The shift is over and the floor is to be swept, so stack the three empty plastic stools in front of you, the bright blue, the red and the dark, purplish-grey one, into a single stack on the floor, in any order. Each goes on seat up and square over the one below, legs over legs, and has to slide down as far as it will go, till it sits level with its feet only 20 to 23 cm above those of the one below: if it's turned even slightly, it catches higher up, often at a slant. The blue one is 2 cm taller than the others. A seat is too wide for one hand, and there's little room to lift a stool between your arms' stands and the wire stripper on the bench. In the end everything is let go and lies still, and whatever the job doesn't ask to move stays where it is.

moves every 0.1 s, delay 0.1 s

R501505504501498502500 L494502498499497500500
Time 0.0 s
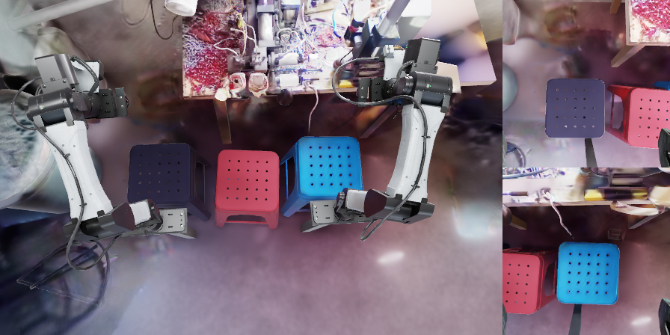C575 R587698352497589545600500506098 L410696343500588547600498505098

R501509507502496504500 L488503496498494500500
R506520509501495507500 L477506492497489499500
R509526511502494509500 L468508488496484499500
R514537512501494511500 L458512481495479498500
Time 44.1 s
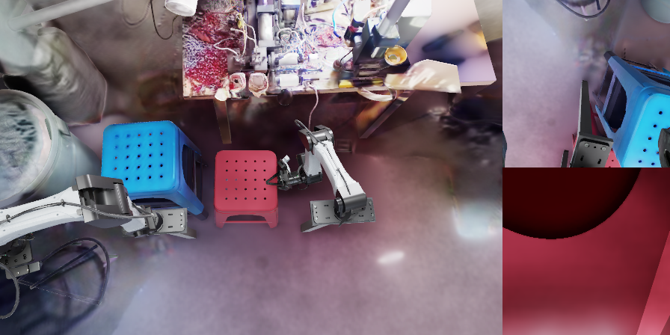C575 R523856322405525482525597499069 L365718252488599497470499595098

R491459514502498508490
R490452516502497511490
R491447517500496514490
R491445517500496516490
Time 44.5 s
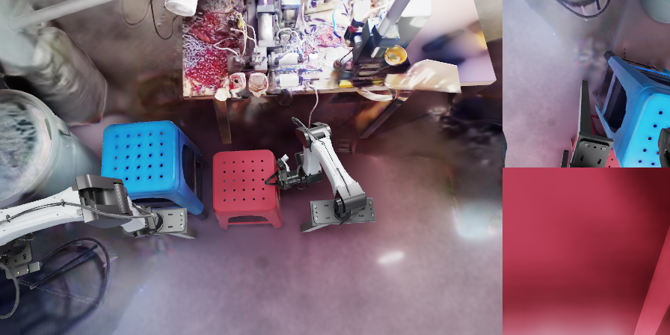C575 R522851322406527481528596502066 L365718252488599497470499595098

R491445518499496517460
R491446517500496516460
R492447518500496516460
R489449523502497513460
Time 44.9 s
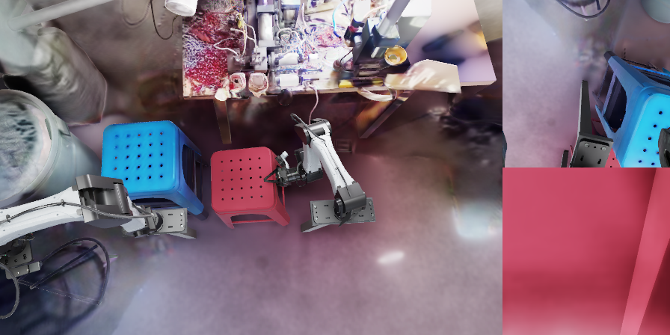C575 R521845324406527482527596502062 L365718252488599497470499595098

R487451528504498511460
R484447532506498510460
R481442536507498511460
R480430533504497513490
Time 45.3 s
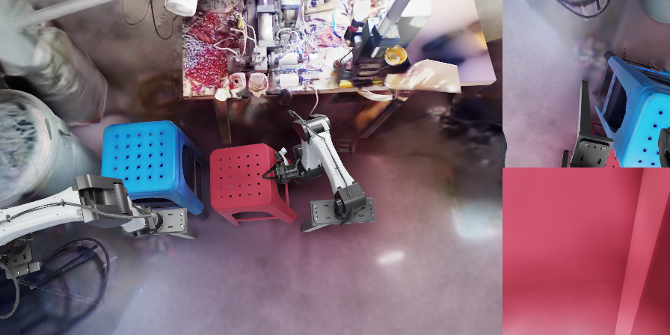C575 R519840328407534484535594502061 L365718252488599497470499595098

R483435528504495516490
R482425522502493519490
R481412514498491521490
R482416508497490523490
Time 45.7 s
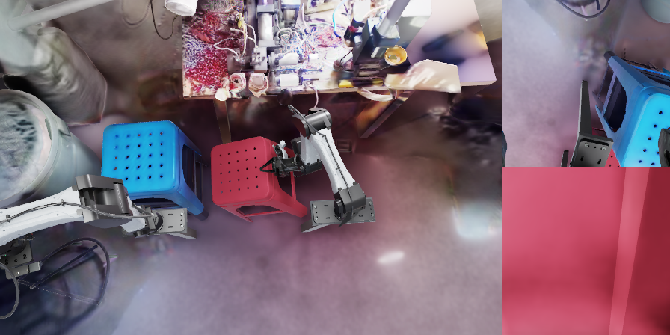C575 R518833333411544489545590499060 L365718252488599497470499595098

R482425508499489526490
R481418508499488527490
R482423508500488527490
R482424510501488528490
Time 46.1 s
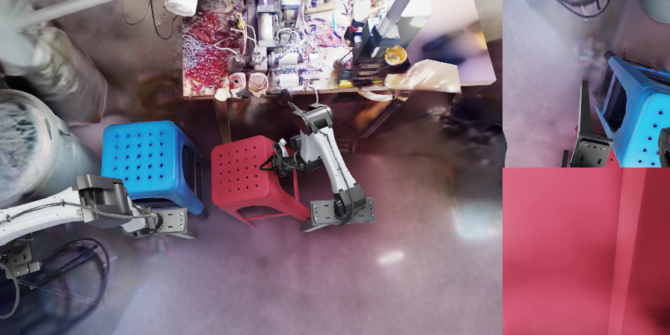C575 R517827332412546487546589496060 L365718252488599497470499595098

R480412509501488529490
R483419505500488529490
R483422506500488529490
R481410505500488529490
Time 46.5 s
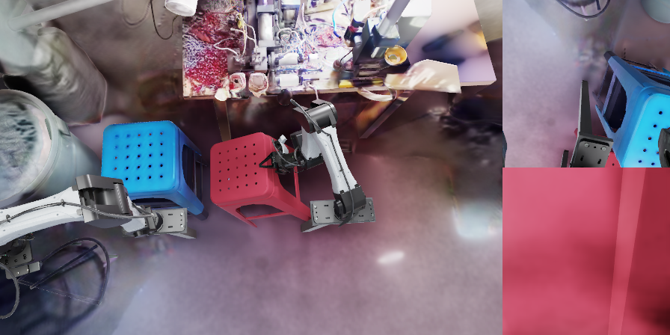C575 R516820333412546487546588495060 L365718252488599497470499595098

R483416503499488529490
R482420505500488529490
R482410502499487530490
R484418500499487529490
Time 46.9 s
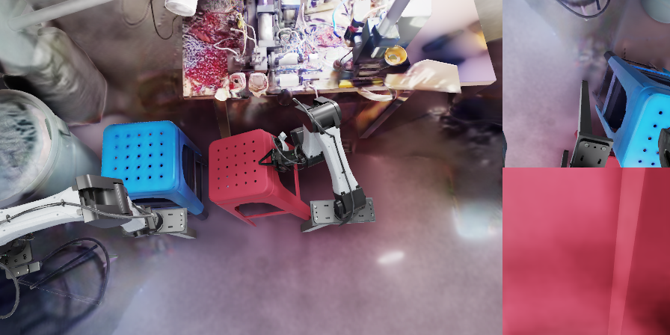C575 R516814334412546488546588494060 L365718252488599497470499595098

R484421500500487529490
R484409498499487529490
R485417498499487529490
R485421499500487529490
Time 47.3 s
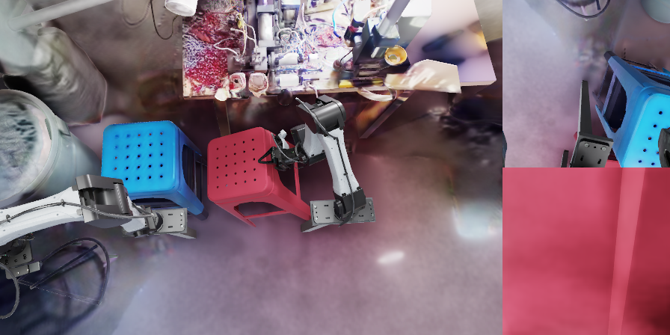C575 R515805333412545488546589495060 L365718252488599497470499595098

R486411496499487529490
R487417495499487529490
R487420496500487529490
R487411495499487529490
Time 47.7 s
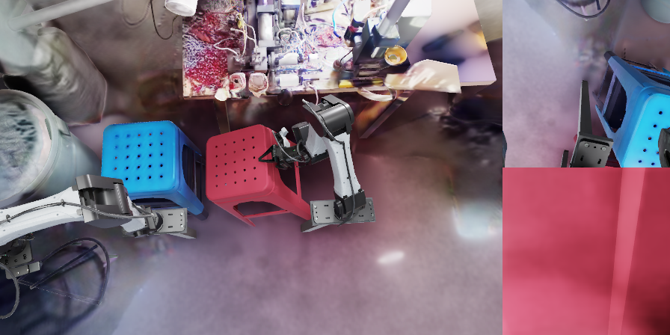C575 R515797333411545488545589494060 L365718252488599497470499595098

R488418493499486528490
R488422494499486529490
R489412490498487529490
R490419489499486528490
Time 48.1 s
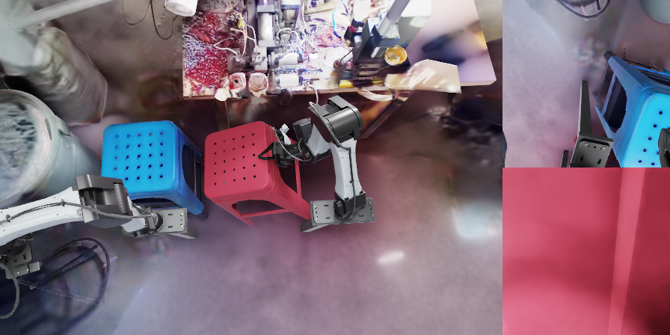C575 R515791332411544489545589494060 L365718252488599497470499595098

R490422490499486528490
R491412487498486528490
R492420487498486528490
R491423488498486528490
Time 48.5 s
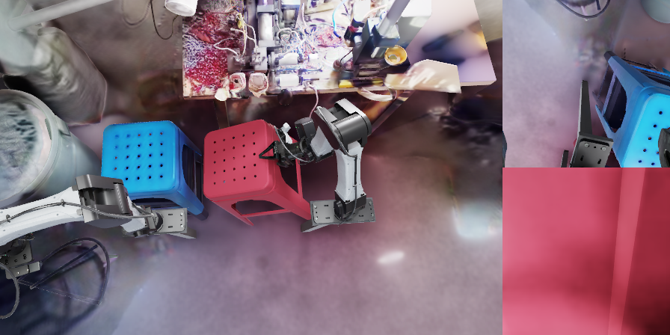C575 R515781331410543490544590495060 L365718252488599497470499595098

R494415483497487527490
R494422483497486527490
R494425484497486527490
R496418481495487527490
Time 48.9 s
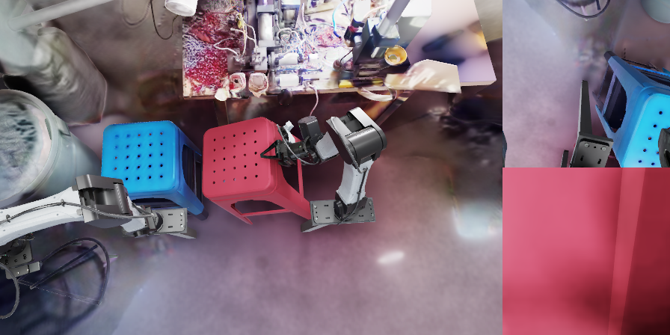C575 R516774329410542491543590497060 L365718252488599497470499595098

R496425481496487526490
R496428482495486526490
R498420481494487525490
R498427483495487525490
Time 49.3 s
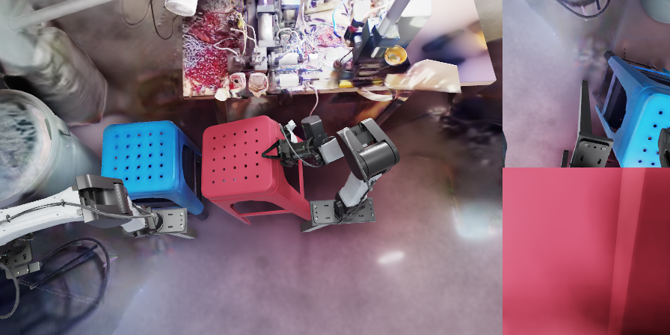C575 R517766327409541492541591497060 L365718252488599497470499595098

R502411477495489526490
R500423480495488525490
R501413478495489525490
R498425482495487524490
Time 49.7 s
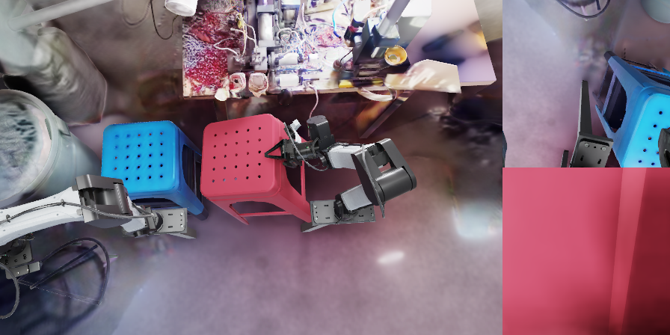C575 R519758325408539494539592496060 L365718252488599497470499595098

R501415479496488525490
R499425482497487525490
R499416481500487526490
R496423484503486526490
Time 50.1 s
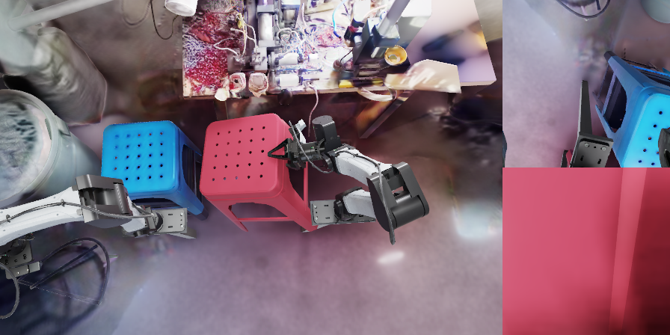C575 R521751322408538496538591486060 L365718252488599497470499595098

R495428486505485526490
R495419486508485527490
R495422487509485526490
R494423488510484526490
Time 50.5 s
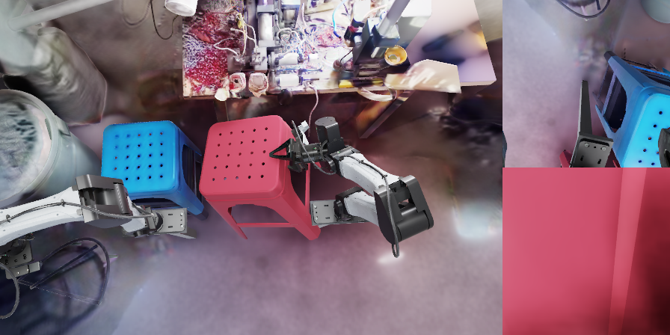C575 R522747320407538497537591481060 L365718252488599497470499595098

R493428491512483526490
R493419490515483527490
R493418491515483528490
R492418493517483529490
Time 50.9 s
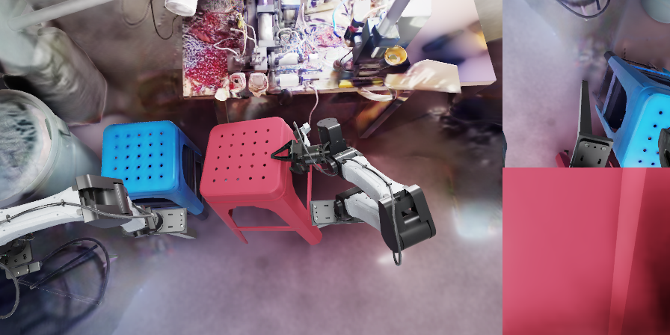C575 R523746318407538497537590479060 L365718252488599497470499595098

R491421495517483528490
R491424494516482528490
R490424494516482528490
R490424494516482528490
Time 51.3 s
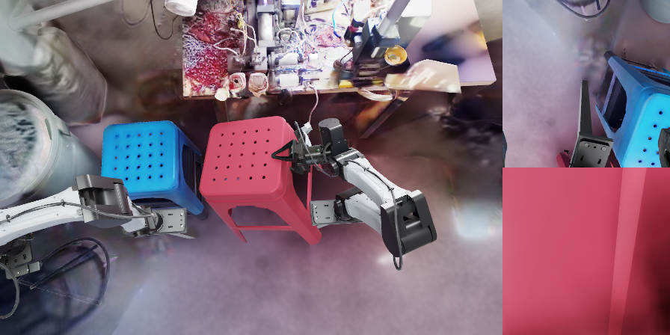C575 R523745319407537498537590478060 L365718252488599497470499595098

R490425493517481527490
R490418487520480528490
R491428482519479525490
R493444478515479522490
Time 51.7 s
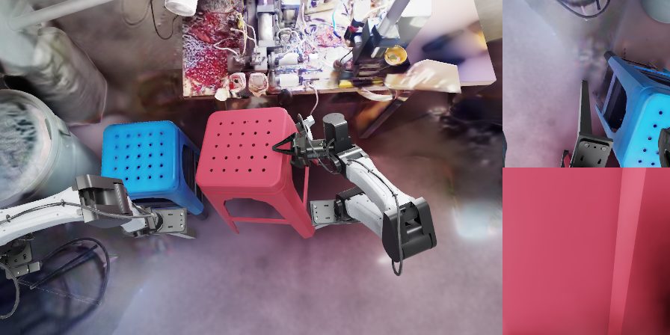C575 R522733322404529503528595487060 L365718252488599497470499595098

R494462477510480517490
R496474478506482514490
R497477481506484513490
R497478482506484512490
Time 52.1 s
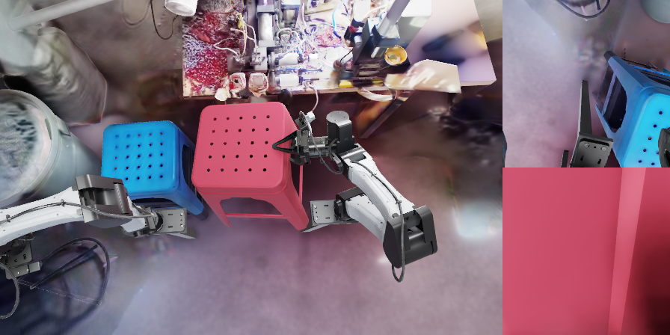C575 R521729321403524499524597490060 L365718252488599497470499595098

R497478482507485512490
R497479484507486511490
R497481486507487510490
R498484487506489509490
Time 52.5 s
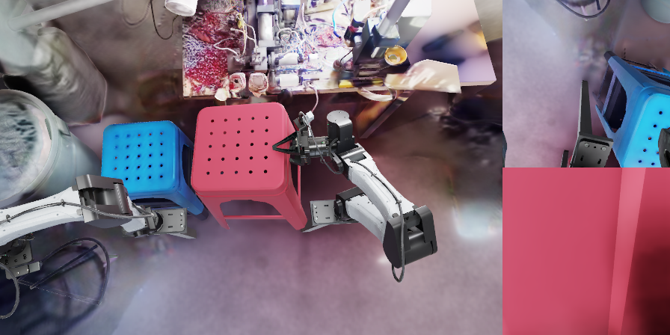C575 R521726319402519494519598495060 L365718252488599497470499595098

R498488489504491507490
R499491491503493505490
R500496493501495503490
R501500496
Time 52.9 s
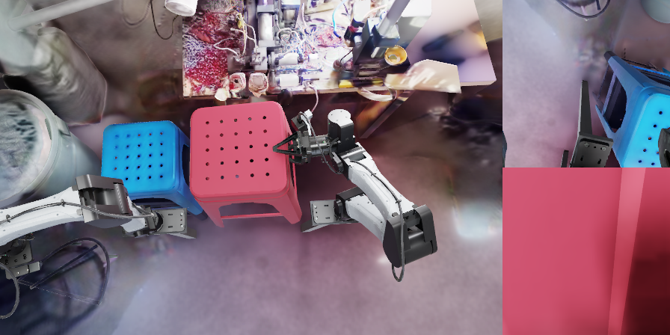C575 R520722317402513488513599500060 L365718252488599497470499595098

R500502499
R500504501
R500504502
R500504503
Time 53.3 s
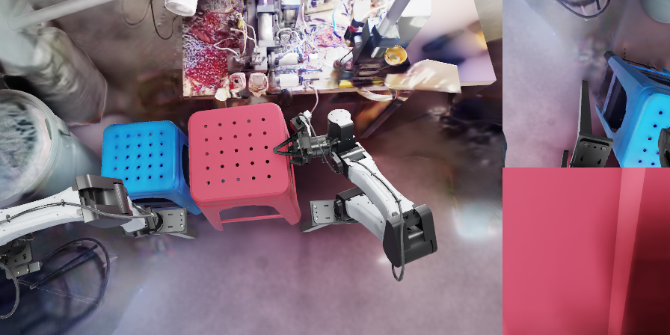C575 R520722316402512486513599499060 L365718252488599497470499595098

R500503502
R500503502
R500503502
R500503502
R500503502
R501490504499505500490
R503477506500509502490
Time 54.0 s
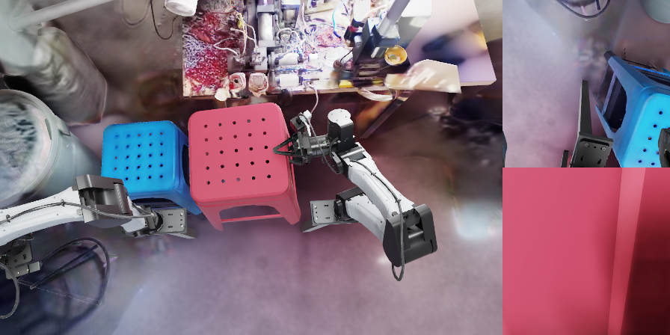C575 R520722317402513487513599499060 L365718252488599497470499595098

R507462506499512504490
R511451504501514506490
R516441502500516507490
R519435500498517507490
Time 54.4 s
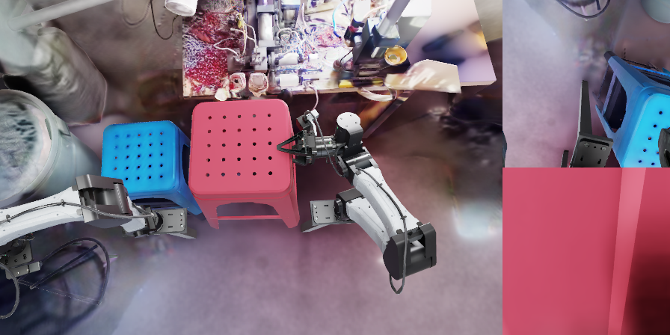C575 R523713316400509496509600497060 L365718252488599497470499595098

R521428496496518505490
R522427492495518504490
R519428486494516502490
R515432483493513501490
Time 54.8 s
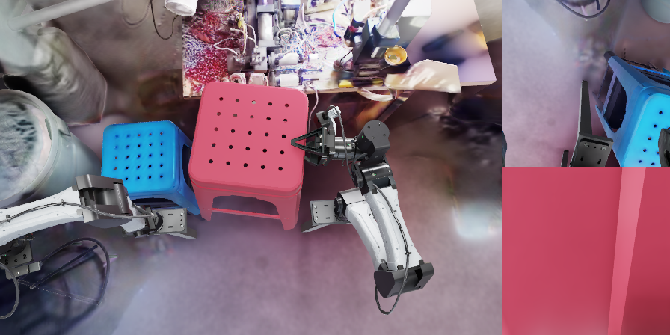C575 R530686310400502509502600499060 L365718252488599497470499595098

R507435490491510499490
R503438497491508498490
R497448509493508499490
R494461520495509500490
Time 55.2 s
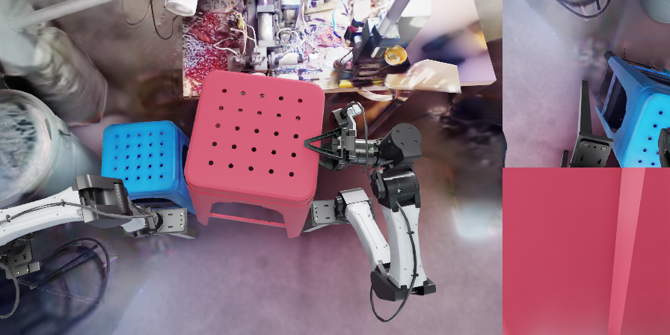C575 R531664302400502505501600499060 L365718252488599497470499595098

R492470527497512501490
R492468531499514502490
R483456535504516506490
R475444537510517511490
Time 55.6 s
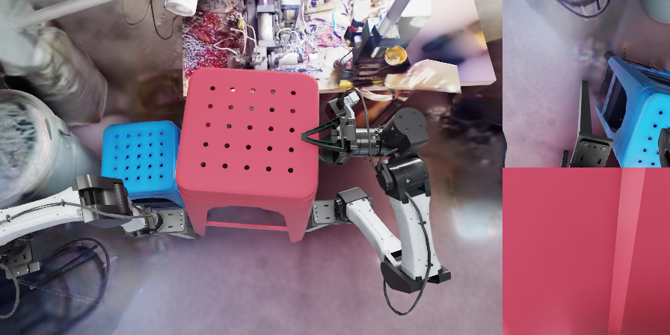C575 R527658305400502501502600494060 L365718252488599497470499595098

R469443540514520514490
R471440540518522517490
R475438542519526519490
R478434543520529521490
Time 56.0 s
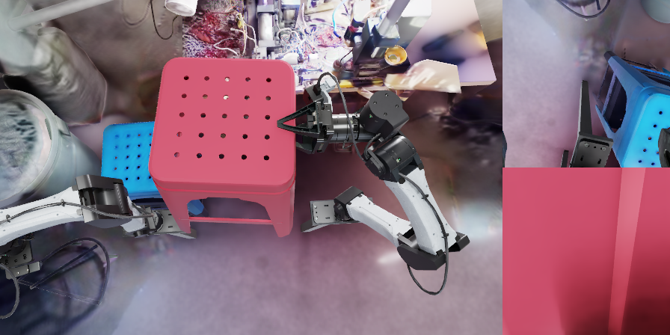C575 R513655309400503499503600494060 L365718252488599497470499595098

R491435536520528521490
R492430533518527523490
R503429525518524524490
R508426518519521524490
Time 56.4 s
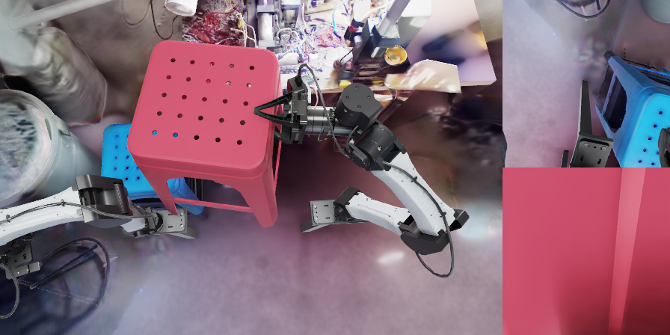C575 R503657317401507511506600494060 L365718252488599497470499595098

R516424512520517525490
R519422509521516525490
R520422507521514525490
R520422506521514525490
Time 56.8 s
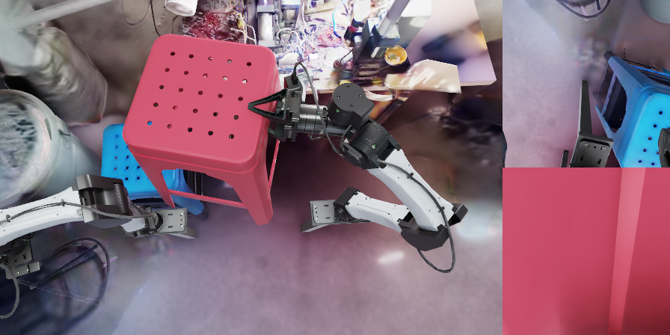C575 R503657319401507514506600494060 L365718252488599497470499595098

R519425506520513525490
R504428510517514525490
R488435513514514524490
R473440516510514522490
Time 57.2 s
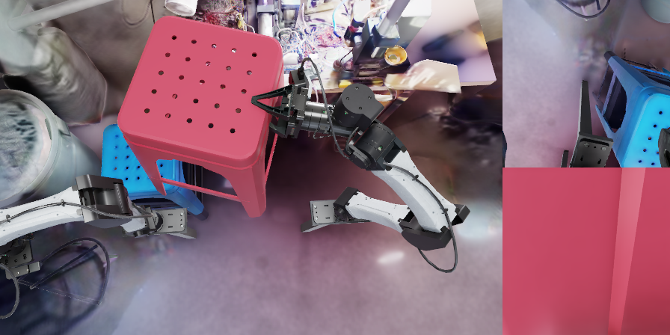C575 R503649318402500520500600500060 L365718252488599497470499595098

R477448519509512521490
R473455523507512520490
R473456524505512520490
R471452525505513520490
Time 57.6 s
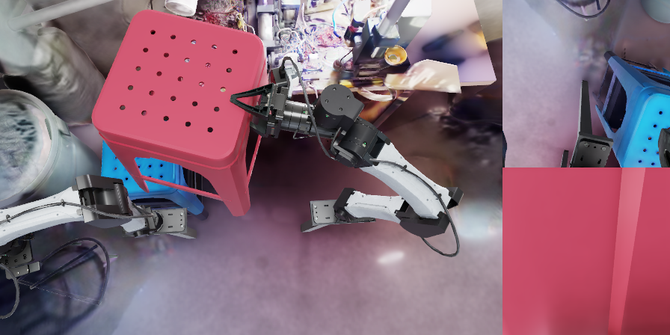C575 R489649320403502522502600498060 L365718252488599497470499595098

R468448522506511522490
R468446518506508523490
R467442516506506525490
R478439513507506526490
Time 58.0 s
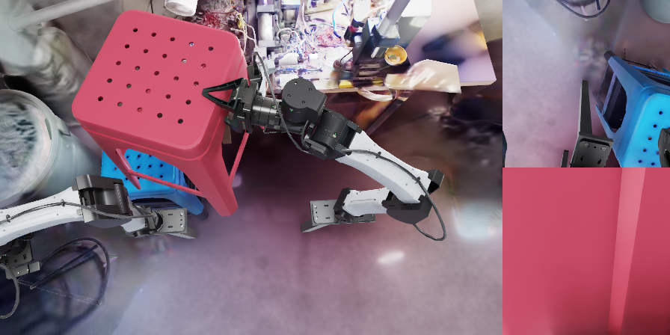C575 R475652324403507524506600494060 L365718252488599497470499595098

R478438511508504527490
R476436509509503527490
R469434510509501528490
R477436509509502528490
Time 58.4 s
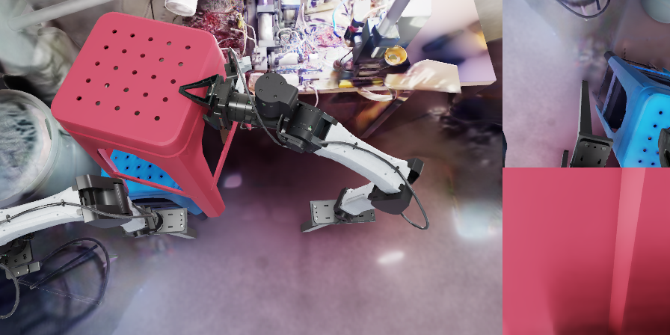C575 R465652325403507522506600493060 L365718252488599497470499595098

R477439509510500528490
R476441509511499527490
R469440510513497527490
R479440508513498527490
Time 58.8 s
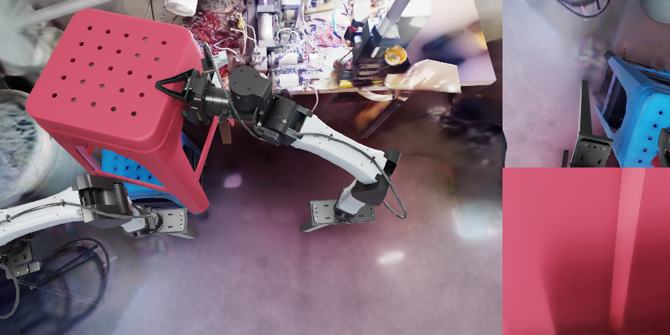C575 R452653328402505517504600493060 L365718252488599497470499595098

R480444508516496527490
R480447510519495526490
R475447513522493527490
R475455513523492527490
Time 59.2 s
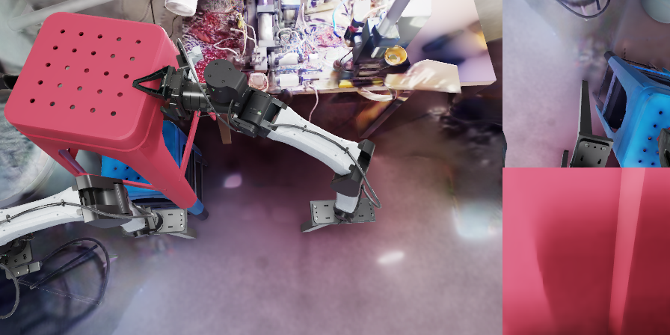C575 R442655330400503508503600497060 L365718252488599497470499595098

R479462513523492527490
R483467512523492526490
R487472507519493524490
R490476502515494523490
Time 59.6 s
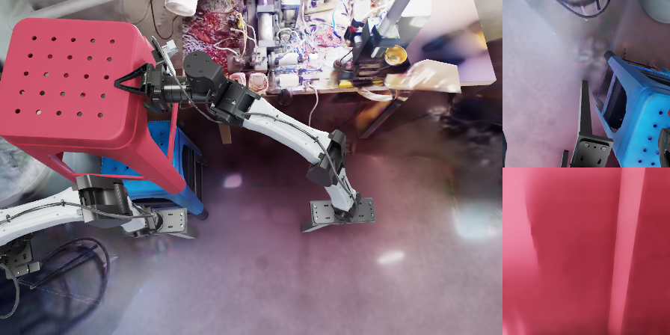C575 R430665334400500495500600505060 L365718252488599497470499595098

R492478498512494522490
R498468498511496523490
R500475498508498521490
R501484498505499518490
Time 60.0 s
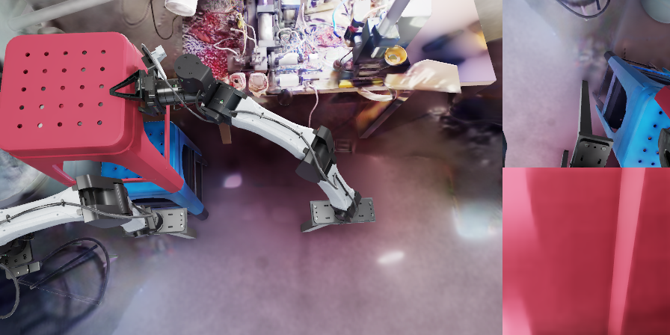C575 R426672333401500487499600505060 L365718252488599497470499595098

R501491500504500516490
R502500501503502514490
R503505503504503513490
R505493503505504515490
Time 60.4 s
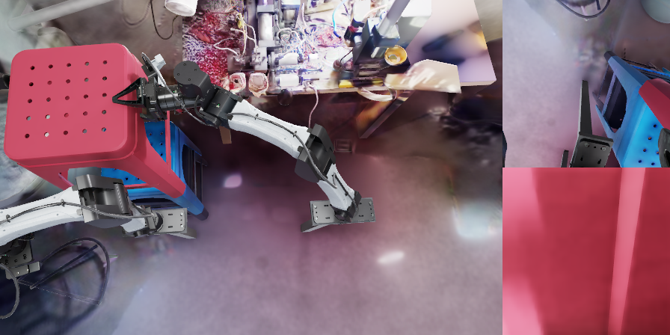C575 R425685333401504485504600500060 L365718252488599497470499595098

R507489503506505516490
R507485503508505519490
R507487503509505521490
R507490503509504520490
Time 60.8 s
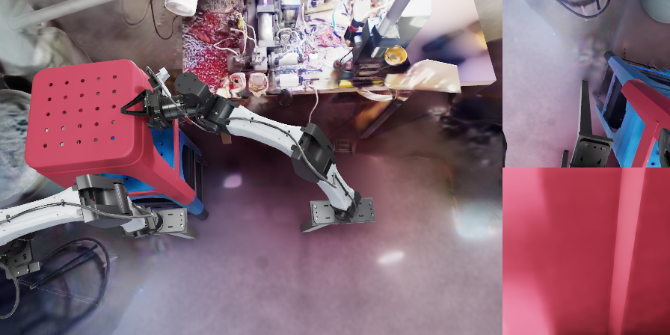C575 R425698333401507485507600499060 L365718252488599497470499595098

R507493503508504519490
R506498503507504518490
R505504504507504517490
R504509505507504517490
